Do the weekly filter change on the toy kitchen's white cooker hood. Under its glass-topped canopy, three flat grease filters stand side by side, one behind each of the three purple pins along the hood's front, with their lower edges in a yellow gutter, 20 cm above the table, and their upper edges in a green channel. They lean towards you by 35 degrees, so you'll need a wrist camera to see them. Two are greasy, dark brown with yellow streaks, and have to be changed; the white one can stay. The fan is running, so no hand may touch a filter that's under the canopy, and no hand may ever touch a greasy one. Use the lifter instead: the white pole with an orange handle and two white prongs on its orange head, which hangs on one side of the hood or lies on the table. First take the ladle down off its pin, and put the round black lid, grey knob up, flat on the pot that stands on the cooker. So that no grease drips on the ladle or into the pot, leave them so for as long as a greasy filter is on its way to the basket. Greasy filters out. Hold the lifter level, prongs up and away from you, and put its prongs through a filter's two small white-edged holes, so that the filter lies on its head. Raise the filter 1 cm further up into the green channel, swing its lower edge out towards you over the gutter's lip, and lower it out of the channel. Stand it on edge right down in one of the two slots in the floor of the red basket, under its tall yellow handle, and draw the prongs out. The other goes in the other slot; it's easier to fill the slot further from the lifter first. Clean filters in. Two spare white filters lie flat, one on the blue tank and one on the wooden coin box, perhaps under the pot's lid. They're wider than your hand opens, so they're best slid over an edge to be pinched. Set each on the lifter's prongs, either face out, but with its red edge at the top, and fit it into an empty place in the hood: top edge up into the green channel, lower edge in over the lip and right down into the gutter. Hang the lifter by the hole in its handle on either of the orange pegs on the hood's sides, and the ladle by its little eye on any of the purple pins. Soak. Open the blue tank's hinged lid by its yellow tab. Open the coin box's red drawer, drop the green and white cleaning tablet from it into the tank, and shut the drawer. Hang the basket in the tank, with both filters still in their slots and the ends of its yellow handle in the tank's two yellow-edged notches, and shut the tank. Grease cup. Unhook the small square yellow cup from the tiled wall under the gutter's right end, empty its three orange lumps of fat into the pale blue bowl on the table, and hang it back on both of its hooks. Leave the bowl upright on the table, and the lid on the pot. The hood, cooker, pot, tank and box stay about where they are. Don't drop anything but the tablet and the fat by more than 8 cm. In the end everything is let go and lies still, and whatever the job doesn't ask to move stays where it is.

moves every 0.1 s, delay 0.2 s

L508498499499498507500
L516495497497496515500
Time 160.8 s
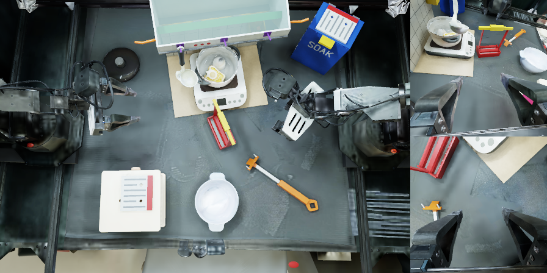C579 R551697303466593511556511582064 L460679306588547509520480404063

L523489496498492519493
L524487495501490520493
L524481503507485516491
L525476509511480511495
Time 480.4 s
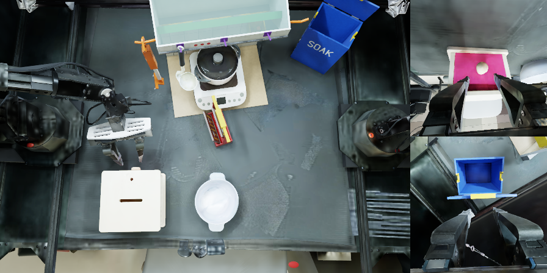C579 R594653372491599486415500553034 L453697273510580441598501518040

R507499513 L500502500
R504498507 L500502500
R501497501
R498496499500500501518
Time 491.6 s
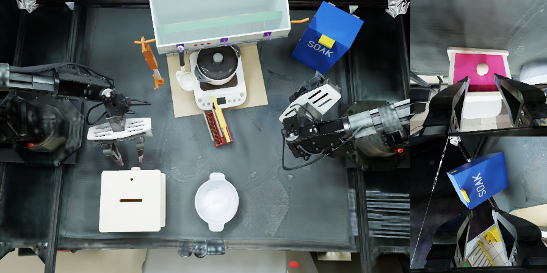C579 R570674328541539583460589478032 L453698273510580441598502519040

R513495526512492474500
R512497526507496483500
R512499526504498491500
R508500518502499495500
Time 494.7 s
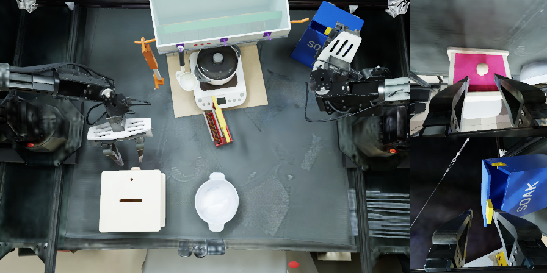C579 R582663354534542584479591463032 L453698273510580441598502519040

R509474520486505519500
R511476522488506519500
R512478524492507517500
R513480525495508516500
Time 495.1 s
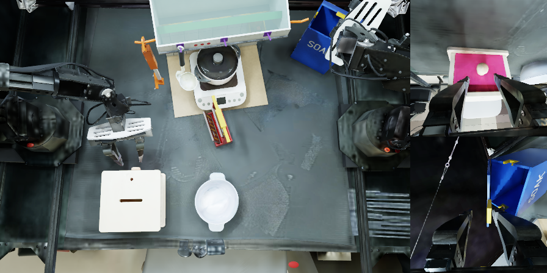C579 R586654360527564572460575448032 L453698273510580441598502519040

R512485526498508513500
R512489528500508510500
R510492525501506508500
R510494523501506507500
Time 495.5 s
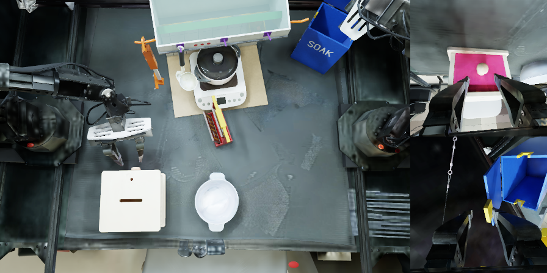C579 R592649368523571566444565450032 L453698273510580441598502519040

R507496519501504505500
R506498516501503504500
R505498515502503504500
R505498515502503503500
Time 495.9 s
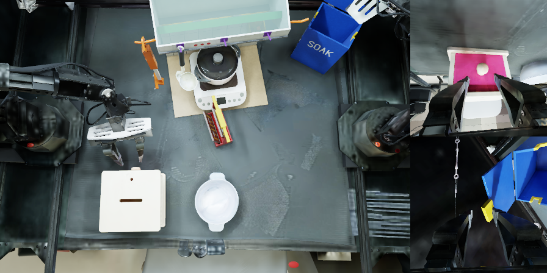C579 R596649374523573565437562453032 L453698273510580441598502519040

R502498511
R500497506
R494487495501499502500
R491478487502499502500
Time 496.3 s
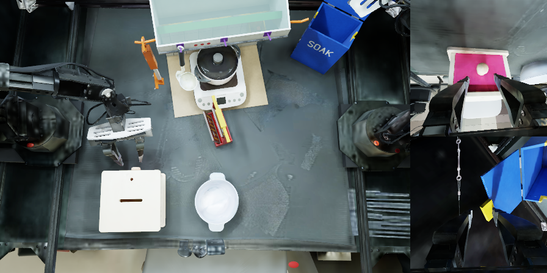C579 R597649377523573565434561456032 L453698273510580441598502519040

R483477476500500506500
R477482470498502510500
R469493462494504516500
R463500455492506521500
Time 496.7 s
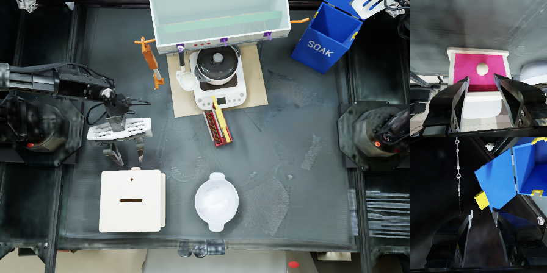C579 R593644369520575563430556456032 L453698273510580441598502519040

R459505450488507521500
R459507448486507520500
R460511447485507516506
R462514447484507514506
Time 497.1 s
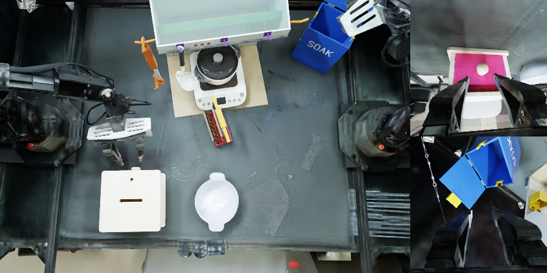C579 R580646352505586551415531457032 L453698273510580441598502519040

R463516445483508511507
R464517444483508509500
R467519443484509506505
R468519442484509505500
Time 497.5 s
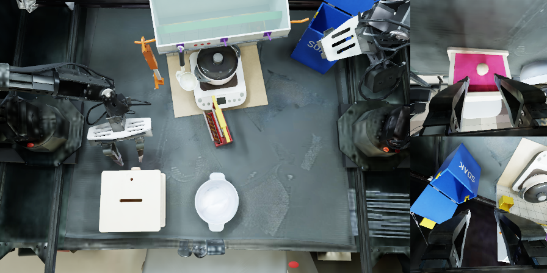C579 R568651333496594533407509463040 L453698273510580441598502519040

R469519441485510503500
R471519441486512502500
R472519439487512501500
R473519438488513501500
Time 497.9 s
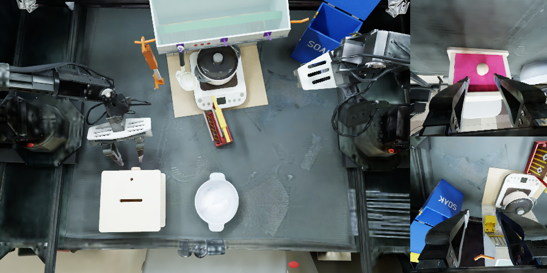C579 R558659313496599516403500476043 L453698273510580441598502519040

R476519439489513500500
R478518440490514500500
R482513451492511500500
R486510461494509500500
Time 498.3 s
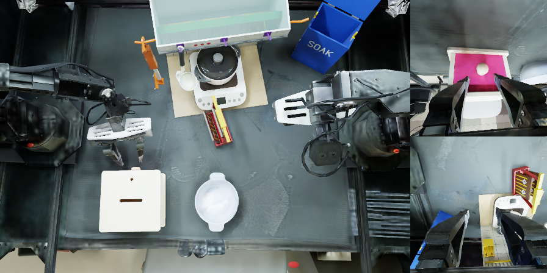C579 R551666292499600504400499494043 L453698273510580441598502519040

R491504477496505501500
R494500487497502501500
R497499496499501501500
R500500500500502500500
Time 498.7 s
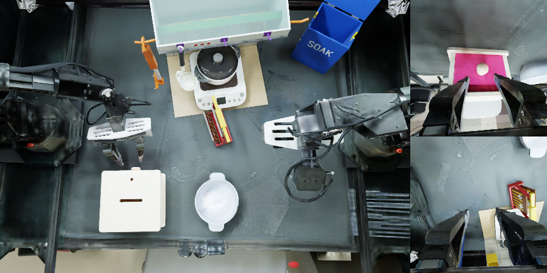C579 R548669284500600500400500500043 L453698273510580441598502519040

hold
hold
hold
R499500498
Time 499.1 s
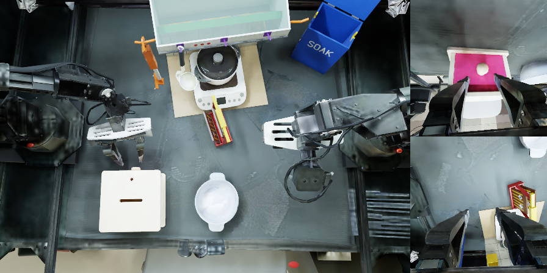C579 R548669284500600500400500501043 L453698273510580441598502519040

R499500498
hold
hold
hold
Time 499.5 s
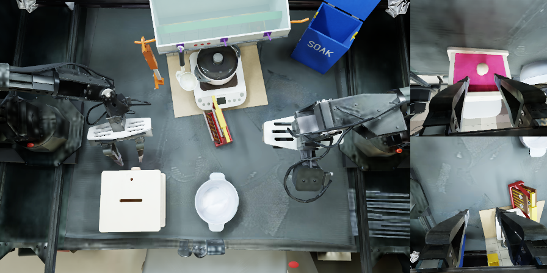C579 R548669284500600500400500502043 L453698273510580441598502519040

hold
L499509494
L497517488501500501500
L498520486
L499518486
L499515489
L499514490
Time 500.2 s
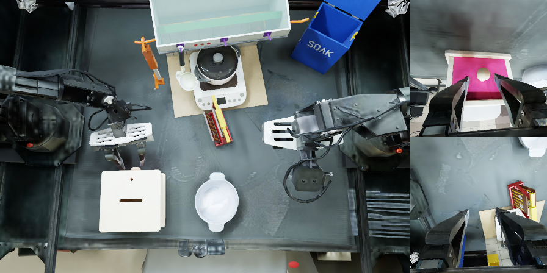C579 R548669284500600500400500502043 L453703270510580441598502520040

L498509493500500500460
L497505496500500500460
L497503497500501500474
L496503497500501501480
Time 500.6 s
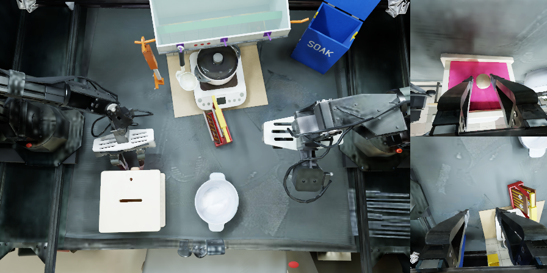C579 R548669284500600500400500502043 L454706268511580442598502521021

L496503497500501501480
L496503497500501501480
L499501508501501500490
L503499520
L502500529
L501500531
L501500531
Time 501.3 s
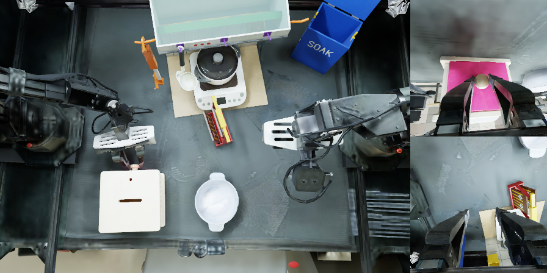C579 R548669284500600500400500502043 L454706273511581442598502520021

L501499531
L501499531
L501499531
L501499528
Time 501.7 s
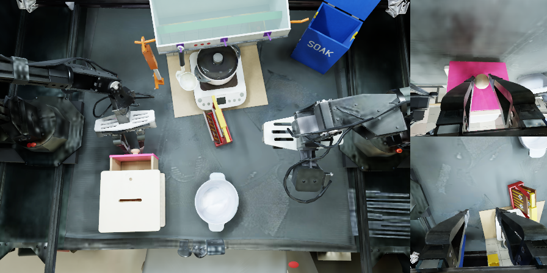C579 R548669284500600500400500502043 L454706283510581442598502520021

L500499526
L501499516
L501499508
L502499502500500499516
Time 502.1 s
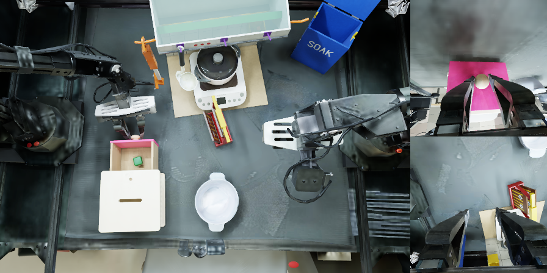C579 R548669284500600500400500502043 L454706292510581442598502520021

L501499501500500499516
L501499501500500499513
hold
hold
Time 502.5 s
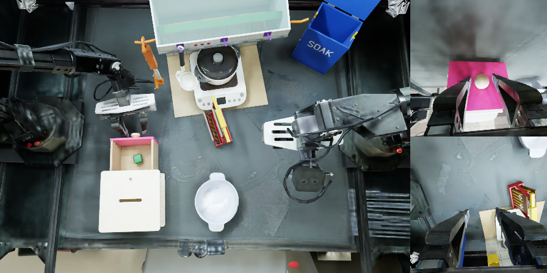C579 R548669283500600500400500502043 L454706292511581442598502520035

hold
hold
L501487504
L501475506501499499500
L502465506503500499500
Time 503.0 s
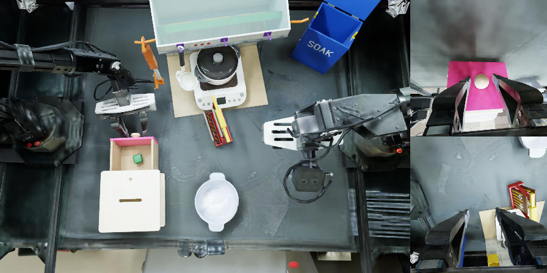C579 R548669283500600500400500502043 L454705292511580441598501520035

L502463505506501500500
L505462503515502502500
L507462501523502503500
L507467489525505502500
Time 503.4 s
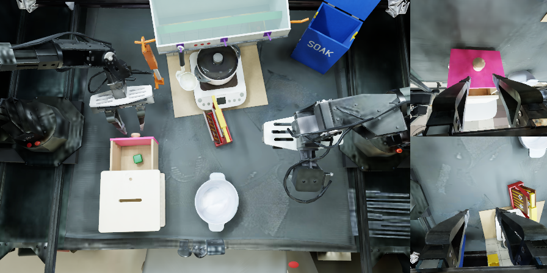C579 R548669283500600500400500502043 L454693295510585448598502522035

L505473479523507502500
L503483471521508502500
L502490466519509503500
L500494462518510502500
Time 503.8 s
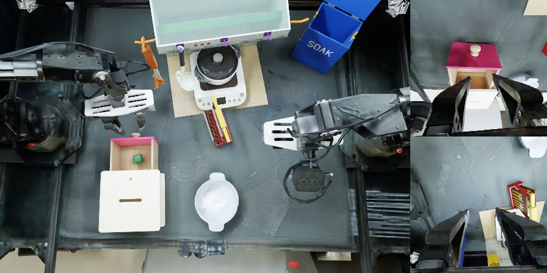C579 R548669283500600500400500502043 L456684289503596473599501517035

L498497459518510501500
L498499463515509499500
L498499466513508497500
L500499481508505498500
